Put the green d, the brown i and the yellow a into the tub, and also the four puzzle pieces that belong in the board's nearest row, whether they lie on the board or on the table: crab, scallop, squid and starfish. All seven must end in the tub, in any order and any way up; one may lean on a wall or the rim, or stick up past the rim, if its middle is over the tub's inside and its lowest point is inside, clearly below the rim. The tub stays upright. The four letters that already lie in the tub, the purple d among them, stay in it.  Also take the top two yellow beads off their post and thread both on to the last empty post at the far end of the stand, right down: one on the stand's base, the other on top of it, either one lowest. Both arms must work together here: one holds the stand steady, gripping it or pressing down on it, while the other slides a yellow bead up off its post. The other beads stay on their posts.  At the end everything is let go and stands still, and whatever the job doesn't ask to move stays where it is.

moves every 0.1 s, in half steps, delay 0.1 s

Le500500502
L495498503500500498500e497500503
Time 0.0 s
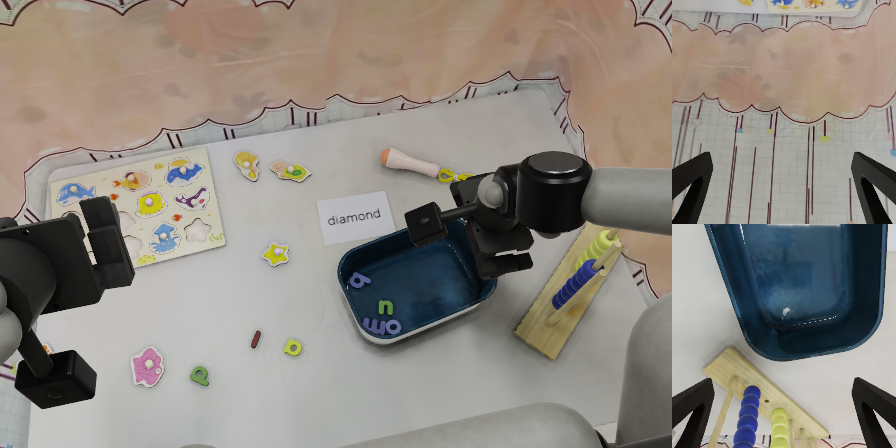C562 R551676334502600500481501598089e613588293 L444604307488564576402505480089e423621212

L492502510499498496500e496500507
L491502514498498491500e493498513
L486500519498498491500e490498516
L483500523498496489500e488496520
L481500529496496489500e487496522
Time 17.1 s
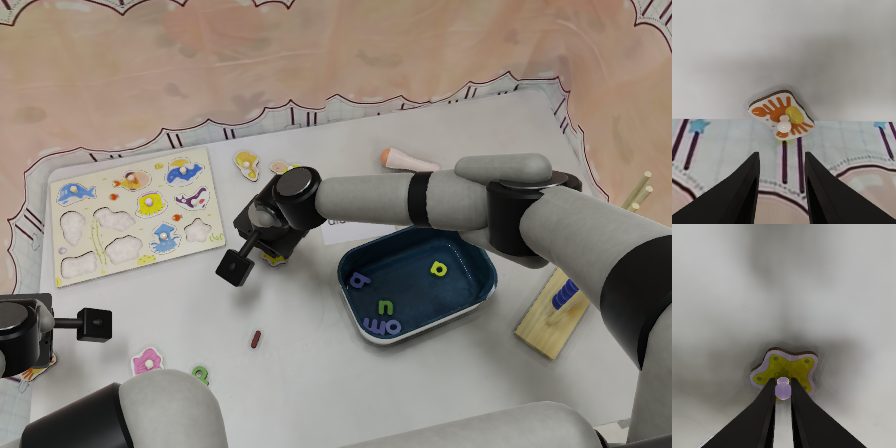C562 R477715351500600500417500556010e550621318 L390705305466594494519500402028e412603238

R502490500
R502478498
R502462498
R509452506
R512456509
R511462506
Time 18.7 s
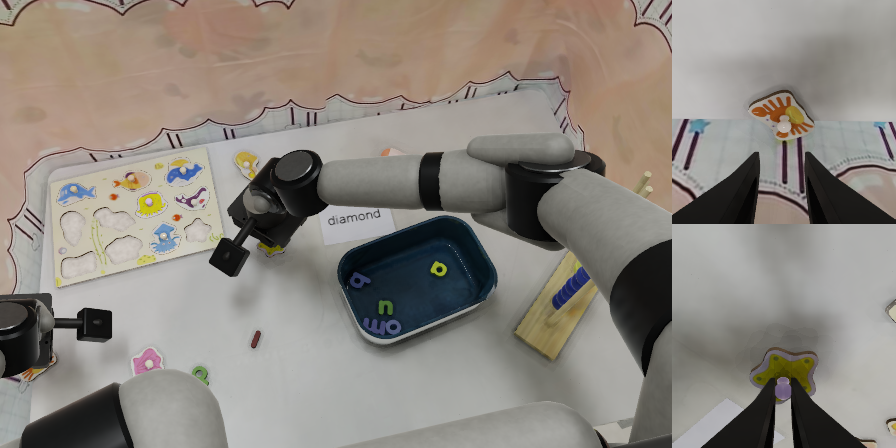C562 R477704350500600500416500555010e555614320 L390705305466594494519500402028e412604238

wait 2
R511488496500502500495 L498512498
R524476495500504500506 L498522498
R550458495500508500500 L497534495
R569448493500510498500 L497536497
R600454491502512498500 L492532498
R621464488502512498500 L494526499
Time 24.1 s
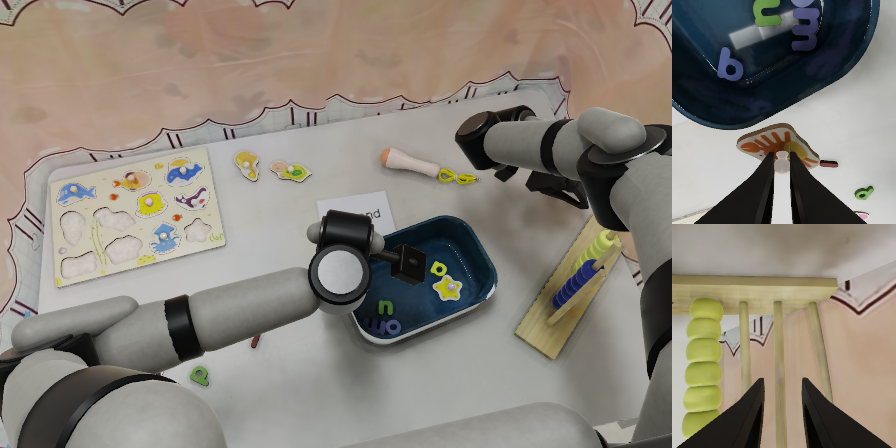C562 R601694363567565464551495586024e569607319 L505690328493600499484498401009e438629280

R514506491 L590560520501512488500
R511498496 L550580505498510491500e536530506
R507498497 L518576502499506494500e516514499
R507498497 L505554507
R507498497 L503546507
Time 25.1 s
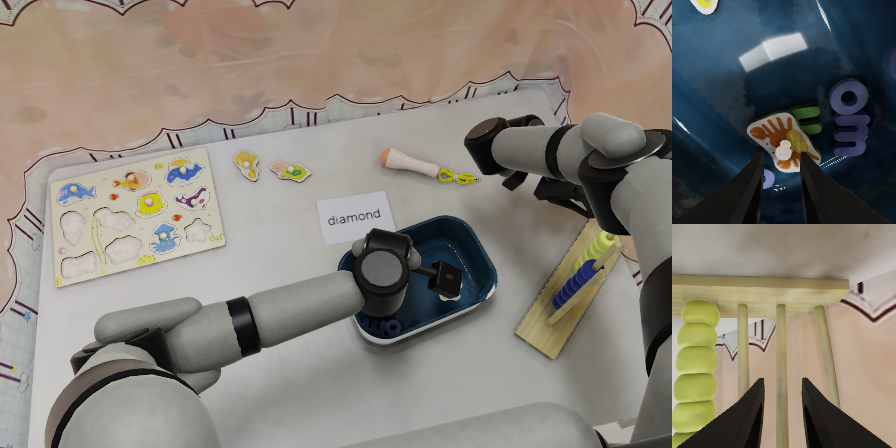C562 R605696361567564463552496585024e570608319 L518709331500600499476499403023e450638283

R496502501 L505500505e503494507
L501498504
hold
hold
hold
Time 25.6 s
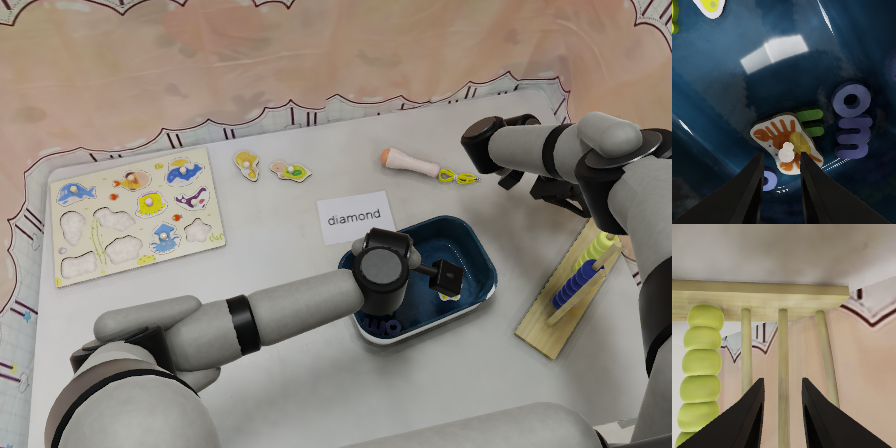C562 R603697361566565463551497586024e569608319 L519709331501600500476500403023e450638284

hold
hold
hold
L500484500
L500466500
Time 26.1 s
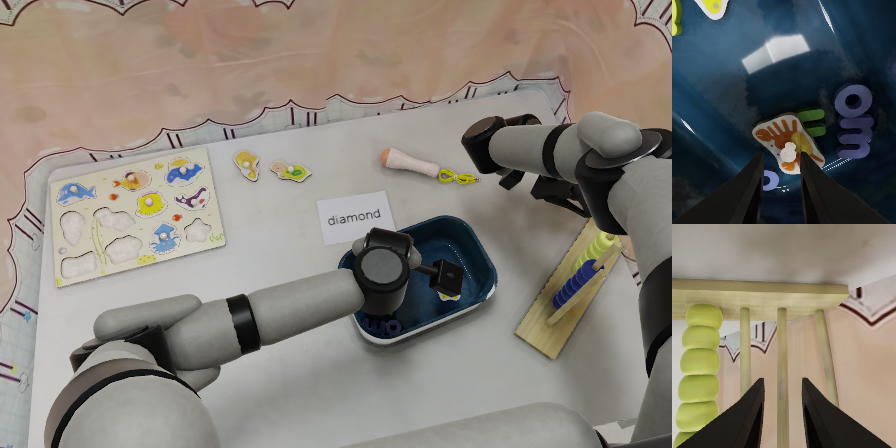C562 R603697361566565463551497586024e569608319 L519709332501600500476500403023e450637284

L491434496500502500500
L482414490500504500500e466432517
L430436473500504502517e429424487
L388464461501504504517
L360494447497504503510
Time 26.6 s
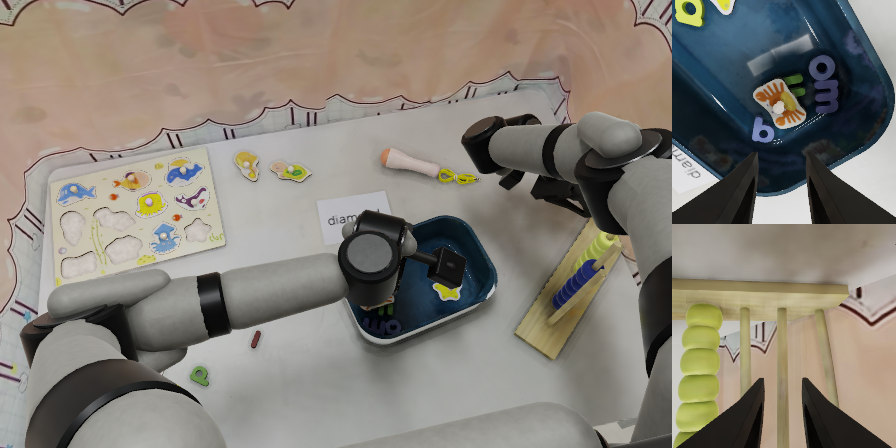C562 R603696361566565463551497586024e569608319 L511692327502600502471502404038e439624281

L361506441497504503500
L363508444500502502500
L365512442498502502500
L363514442498502502500
L365514442500502502500
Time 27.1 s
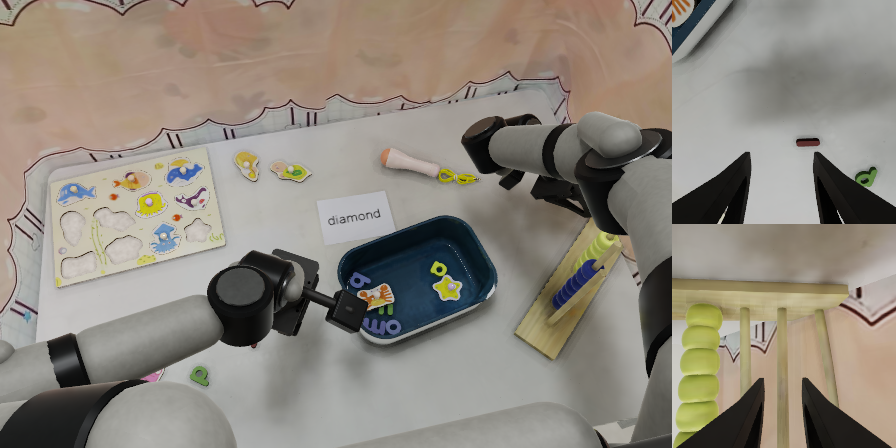C562 R603696361566565463551497586024e569608319 L481694315501600501466501406039e421610261

L368514441500502502500e479406416
L370512439498502502500e491410426
L391528456499502504500
L412548473501502504500
L460552485
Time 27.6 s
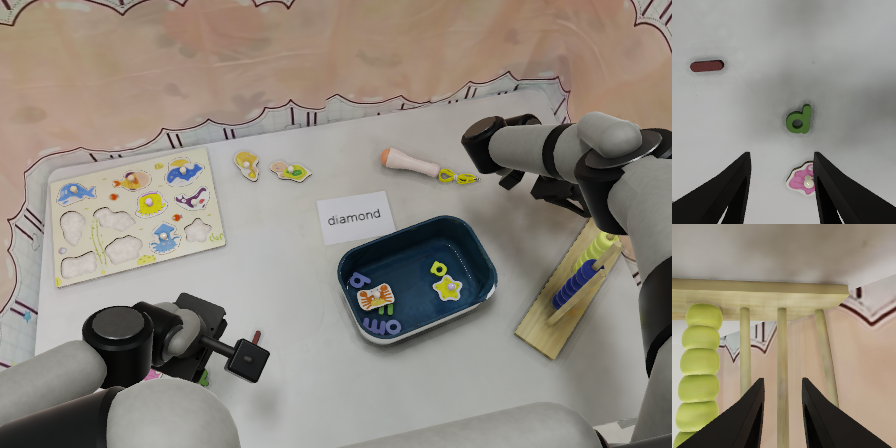C562 R603696361566565463551497586024e569608319 L451701302501600501463501407039e416593243

L490548490
L502526500
L505508503
L499500506
L497500505
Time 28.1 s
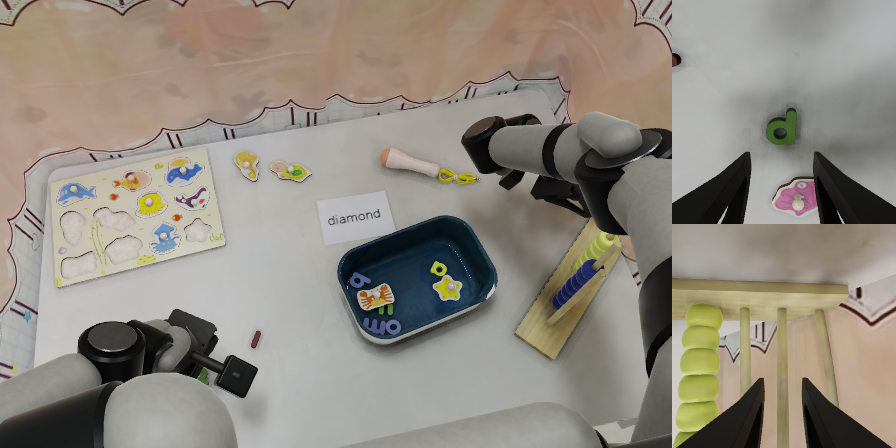C562 R603696361566565463551497586024e569608319 L450708300501600500462500407039e415596244

L497500503
L497500503
hold
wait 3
L500518500
L500536498500502500500
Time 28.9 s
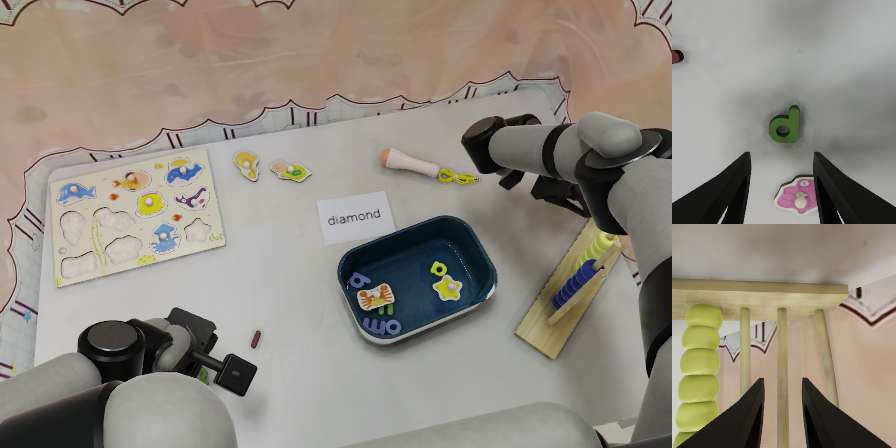C562 R603696361566565463551497586024e569608319 L449708300501600501462501408039e415597244

L505544495
L507542497
L506526501
L503512503
L502504502
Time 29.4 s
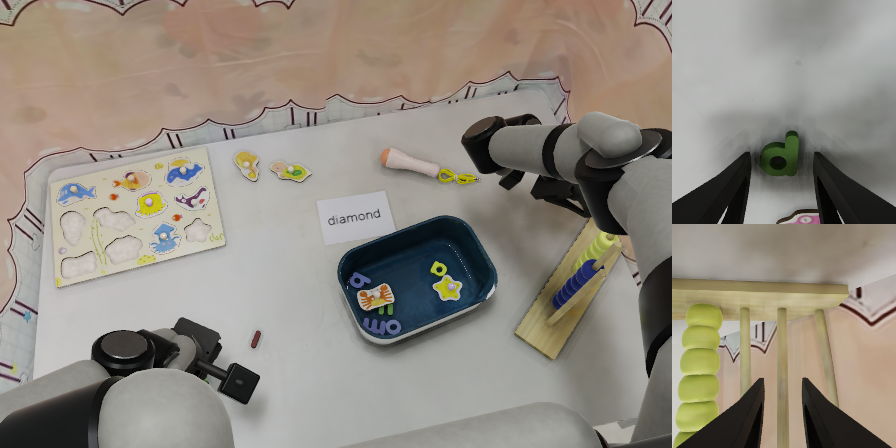C562 R603696361566565463551497586024e569608319 L450716300501600500461500408039e416602246

hold
L500502500500500502477
L502502502500500500477
L502502500500500500488
hold
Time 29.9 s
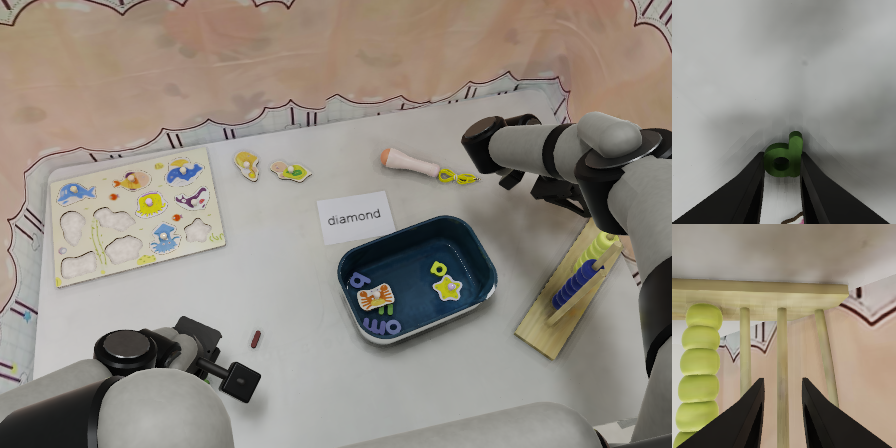C562 R603696361566565463551497586024e569608319 L450717300501600501461501408022e416603246

L500490498498500500495
L500478498498500500495
L498462498500500500505
L500448502
L497452497
L497460495
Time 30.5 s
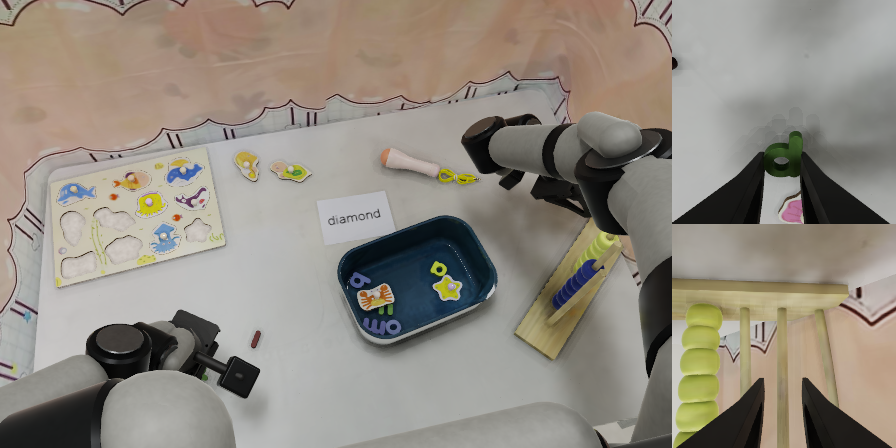C562 R603696361566565463551497586024e569608319 L450709301501600502461502408022e415598245

L499476494
L501490494
L503496495
L503496495
L503496495
L503496495
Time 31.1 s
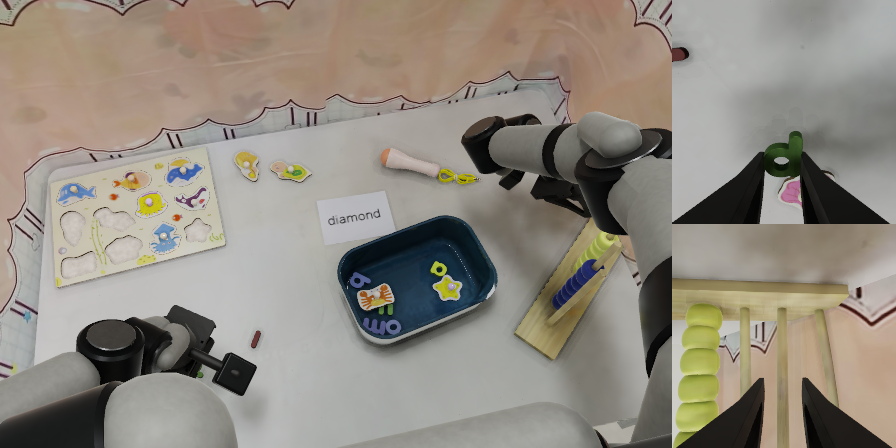C562 R603696361566565463551497586024e569608319 L450706301501600501461501408022e415595243

hold
hold
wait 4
L519494506
L540488515
L570480527500498500500
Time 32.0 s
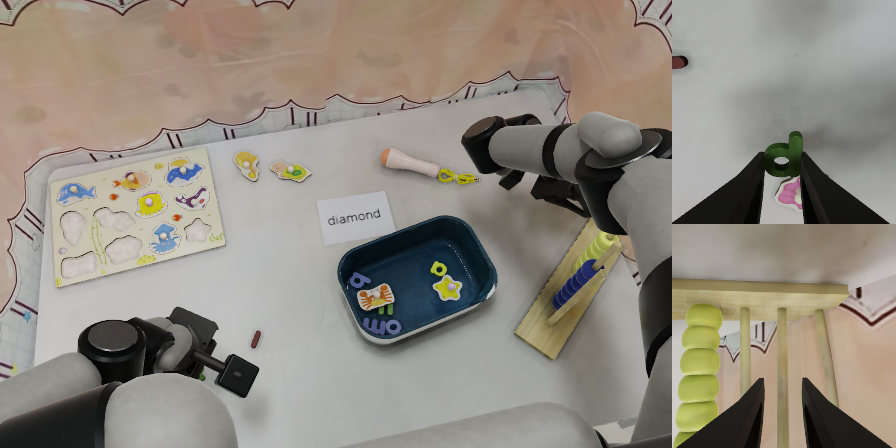C562 R603696361566565463551497586024e569608319 L451705300500600500461500408022e416596244

L592474536
L616466542
L621464547504500499500
L630462551
L633464549502500498500
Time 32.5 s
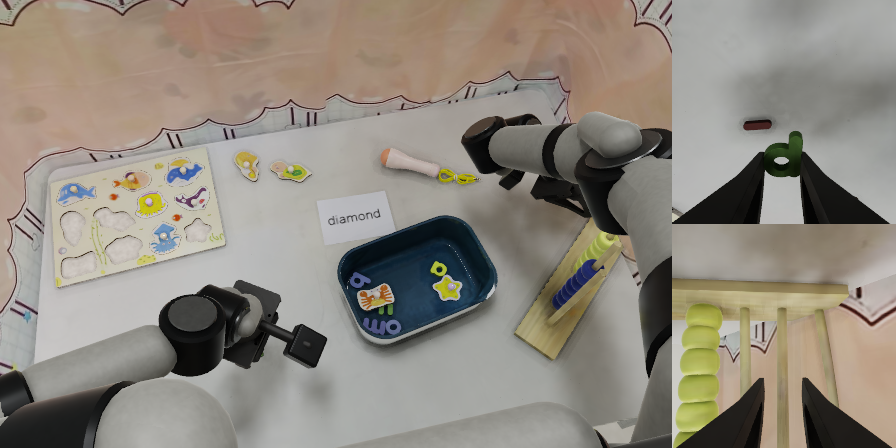C562 R603696361566565463551497586024e569608319 L475698308499600499464499407022e419605255

L635472548e557554605
L635478550505500497500e572550610
L630488551
L635494550502498498500
L620524540
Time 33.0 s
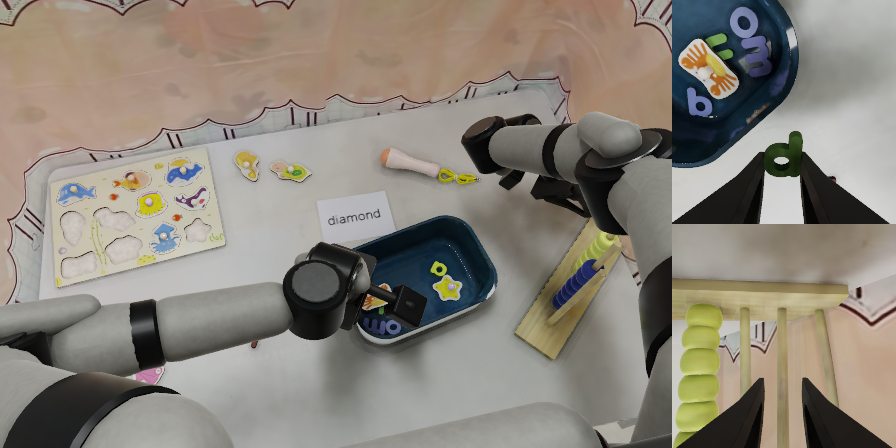C562 R603696361566565463551497586024e569608319 L506693318500600499465499406022e433619278

L605548533
L561570513
L524574501
L503564503
L502554500
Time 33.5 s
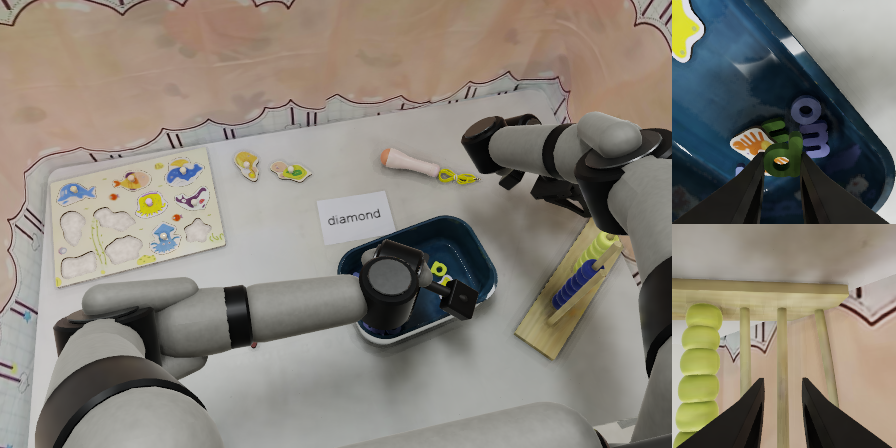C562 R603696361566565463551497586024e569608319 L522706324500600499465499406022e449630287

L505528503502498498515
L509508504502498498515
L508498508504498499510
L505500507
L503502507
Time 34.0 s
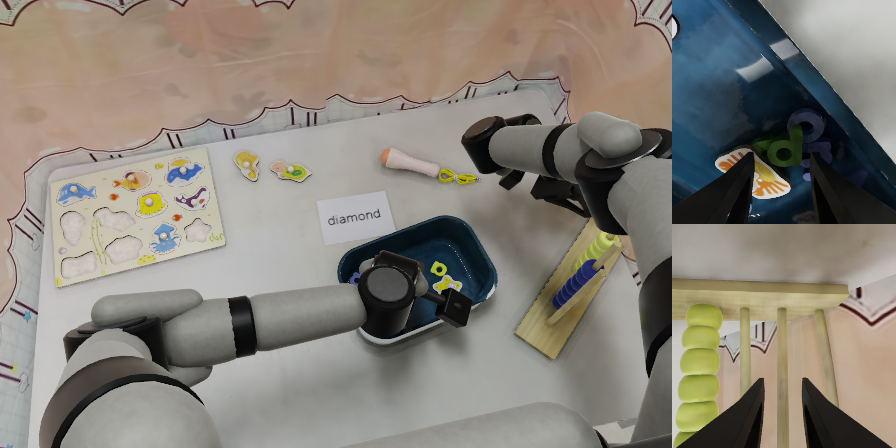C562 R603696361566565463551497586024e569608319 L522711323500600499466499406035e450634286

L503502505
L503500503
L502500502
hold
hold
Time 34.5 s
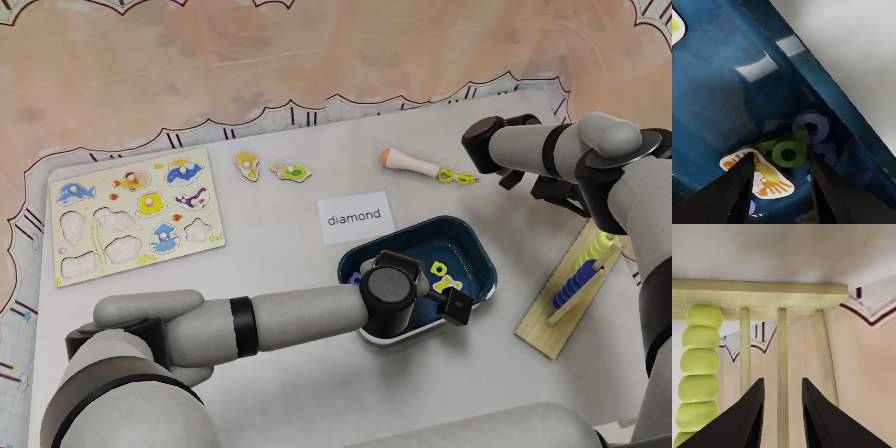C562 R603696361566565463551497586024e569608319 L522711324501600500466500406035e450633286

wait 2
L500484500
L500468500
L496438499
L494416499
L450422493500498502510
L411438485498496502510
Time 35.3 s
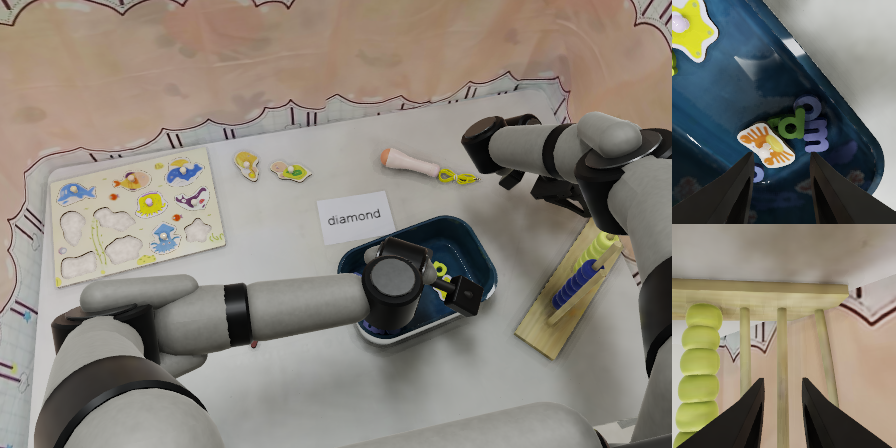C562 R603696361566565463551497586024e569608319 L522697323502600502465502406039e444627285

L373472481497494503505
L365494481499496504500
L364508475497494503500
L366510475498494502500
L371516474
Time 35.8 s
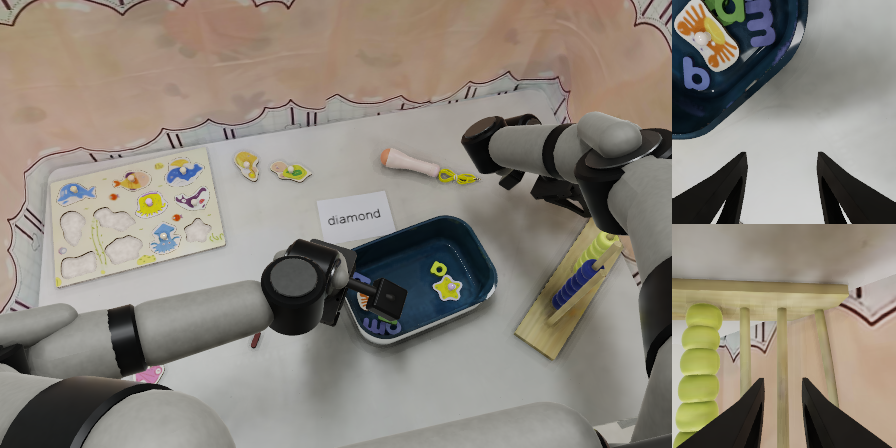C562 R603696361566565463551497586024e569608319 L494694319500600501468501405044e427616272

L373522470498496500500
L405540477
L434556482498496502500e491492477
L474554488e502512500
L493542492
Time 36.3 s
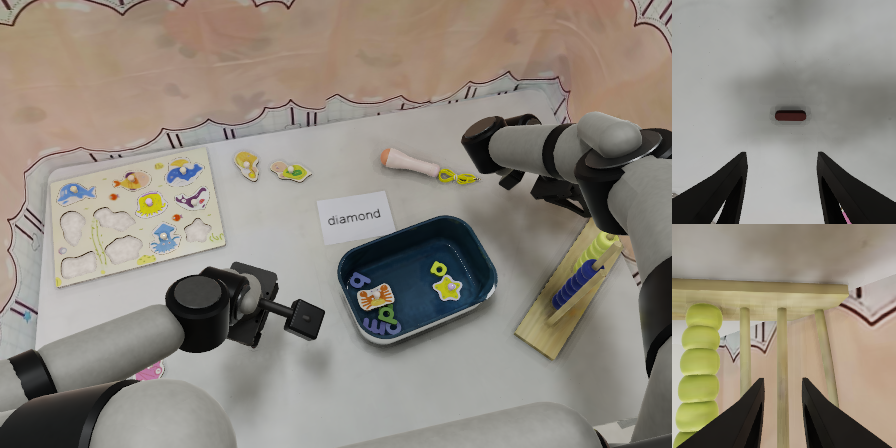C562 R603696361566565463551497586024e569608319 L468705314498600500472500404044e419608257

L510520500
L510504500
hold
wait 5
L502518500
L502536498
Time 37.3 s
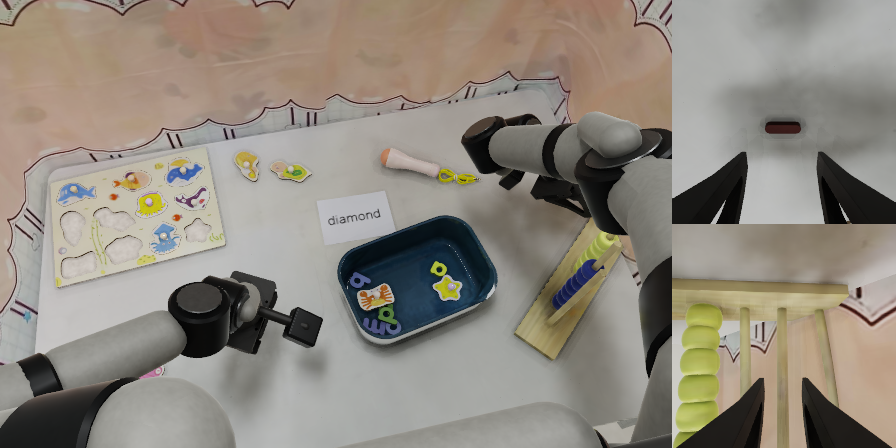C562 R603696361566565463551497586024e569608319 L470708314500600500471500404044e419611258

L503546497
L507544495
L504528499
L506514501
L501504504
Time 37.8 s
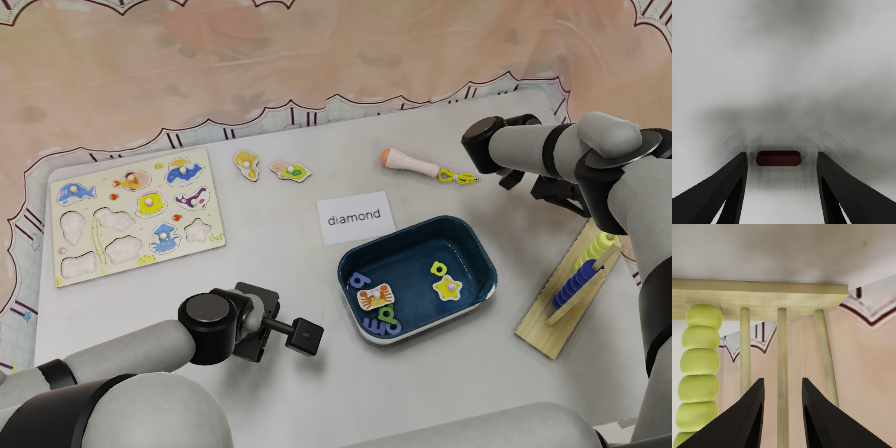C562 R603696361566565463551497586024e569608319 L470716313500600500471500404044e421616259

L501502504
L502502502500500500477
L502502502500500500478
L500502502500500500489
hold
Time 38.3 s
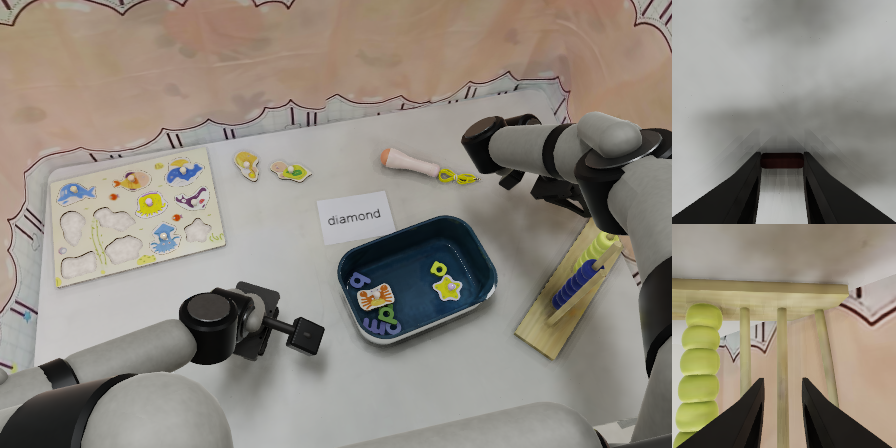C562 R603696361566565463551497586024e569608319 L470717314500600500471500404026e421615259

L500490500
L500480500
L498462500500500500506
L498450500
L492452500
L493460496
